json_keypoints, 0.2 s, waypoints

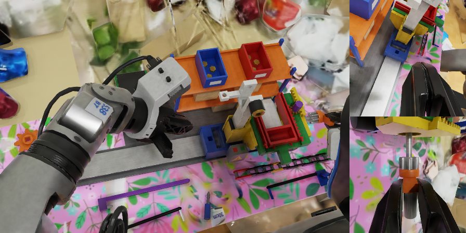R 236 -239 72, 70 22 -68, 71 -5 70, 14. L 253 48 161, -4 -78 -62, -92 -21 32, 0. Camera 20 194 715, 40 -21 -89, -28 -95 10
{"right": {"points": [152.1, -265.5, 154.5, 223.5, -238.6, 60.4, 247.5, -240.2, 84.3]}, "left": {"points": [257.5, 141.4, 235.6, 243.5, 45.7, 163.9, 262.0, 49.9, 157.4]}}

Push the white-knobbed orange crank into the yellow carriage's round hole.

{"right": {"points": [152.4, -264.6, 155.1, 228.3, -238.7, 65.3, 242.5, -239.6, 79.3]}, "left": {"points": [253.3, 142.5, 205.9, 239.8, 46.7, 134.2, 258.2, 50.9, 127.8]}}
